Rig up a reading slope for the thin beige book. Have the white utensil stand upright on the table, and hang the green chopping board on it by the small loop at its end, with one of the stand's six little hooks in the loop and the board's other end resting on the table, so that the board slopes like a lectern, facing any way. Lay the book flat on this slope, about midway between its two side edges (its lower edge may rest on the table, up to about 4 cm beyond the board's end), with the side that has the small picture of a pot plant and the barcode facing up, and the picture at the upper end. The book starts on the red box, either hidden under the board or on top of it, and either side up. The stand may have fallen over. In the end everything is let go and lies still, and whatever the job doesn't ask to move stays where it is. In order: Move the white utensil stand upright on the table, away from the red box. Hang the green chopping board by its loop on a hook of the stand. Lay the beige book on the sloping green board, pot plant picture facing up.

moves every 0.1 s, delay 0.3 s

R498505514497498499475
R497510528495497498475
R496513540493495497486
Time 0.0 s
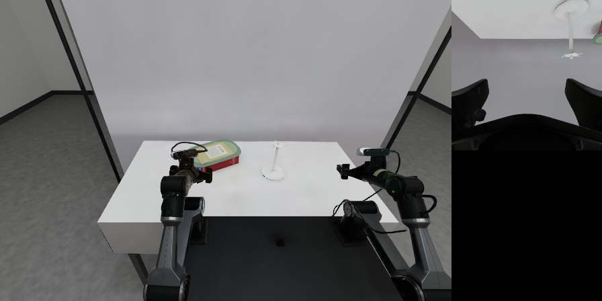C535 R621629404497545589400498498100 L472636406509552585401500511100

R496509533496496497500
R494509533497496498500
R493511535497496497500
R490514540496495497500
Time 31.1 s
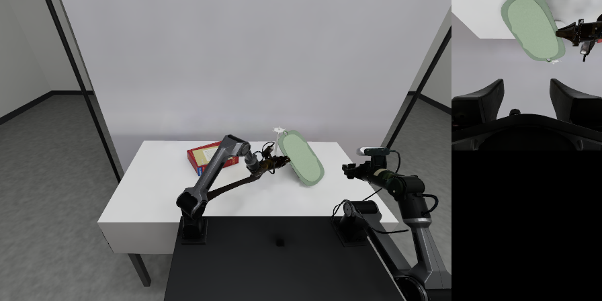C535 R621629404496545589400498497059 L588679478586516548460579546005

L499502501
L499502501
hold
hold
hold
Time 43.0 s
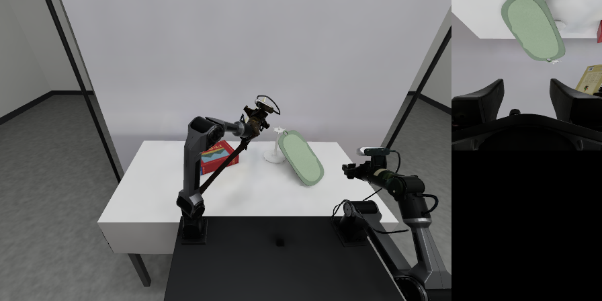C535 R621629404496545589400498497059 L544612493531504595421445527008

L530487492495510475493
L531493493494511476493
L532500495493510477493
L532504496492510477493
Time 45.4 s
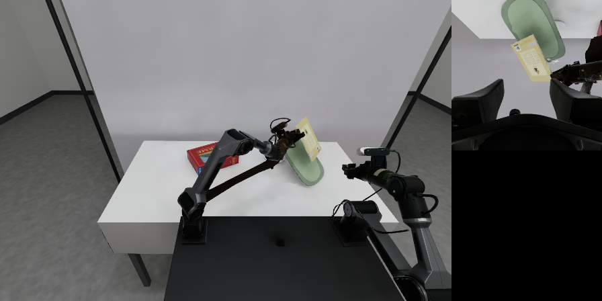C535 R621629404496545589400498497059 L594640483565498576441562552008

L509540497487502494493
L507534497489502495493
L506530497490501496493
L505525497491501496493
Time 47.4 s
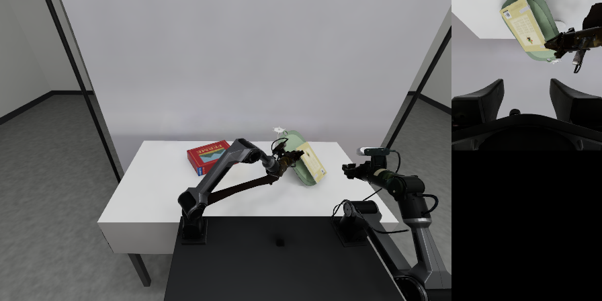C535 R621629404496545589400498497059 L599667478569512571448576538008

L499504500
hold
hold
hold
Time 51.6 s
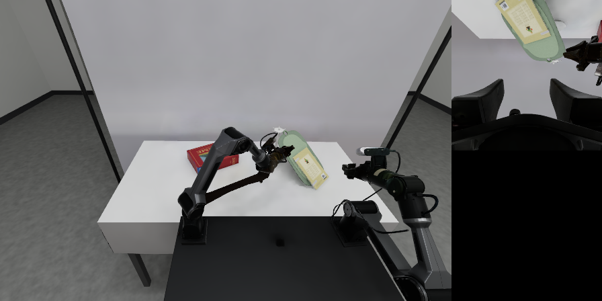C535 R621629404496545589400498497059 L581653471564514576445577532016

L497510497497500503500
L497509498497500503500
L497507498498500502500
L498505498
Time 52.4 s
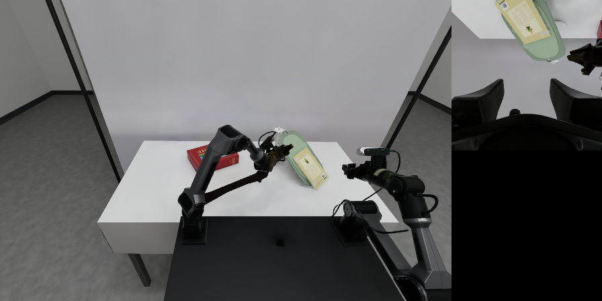C535 R621629404496545589400498497059 L579654470563517576443577530016

hold
hold
hold
hold
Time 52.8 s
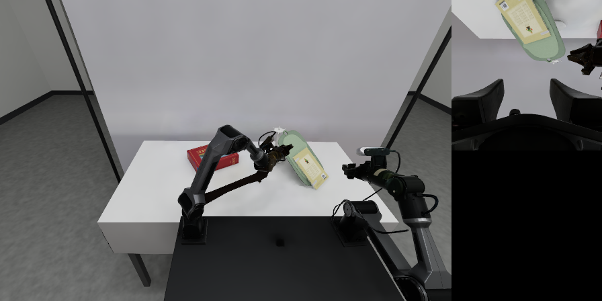C535 R621629404496545589400498497059 L579654470563517576443577530016

hold
hold
hold
hold
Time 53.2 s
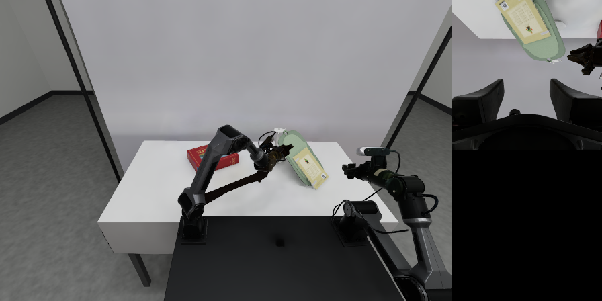C535 R621629404496545589400498497059 L579654470563517576443577530016

hold
hold
hold
hold
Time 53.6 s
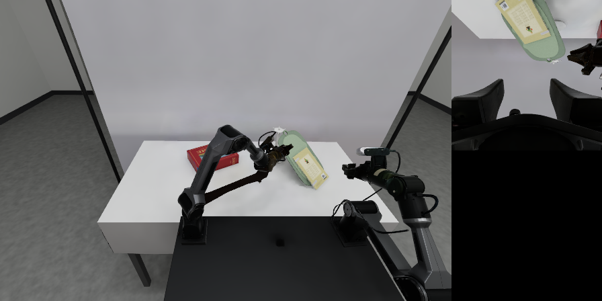C535 R621629404496545589400498497059 L579654470563517576443577530016

done
